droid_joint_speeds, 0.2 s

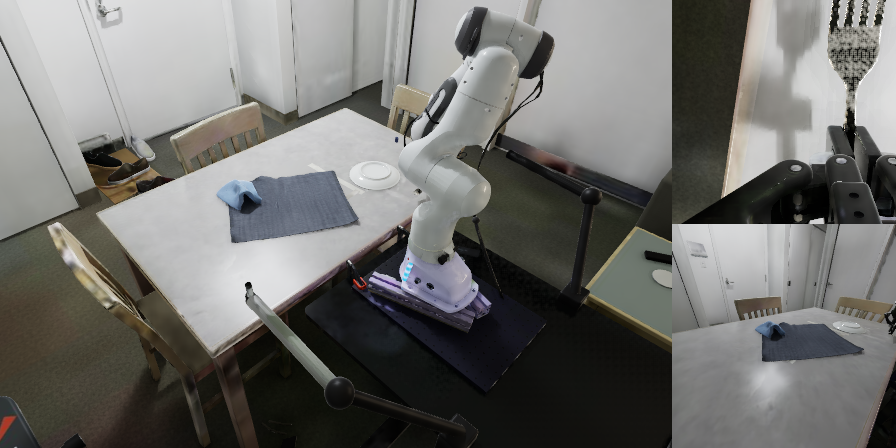R joints -100 24 40 -143 -38 159 52, 276 -364 41, 3 0 -100, 98 17 3, 8. Camera -464 792 978, 55 -52 -65, -69 -73 0

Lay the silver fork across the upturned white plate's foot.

[0.05, -0.02, -0.04, -0.01, 0.01, 0.00, 0.01, 1.00]
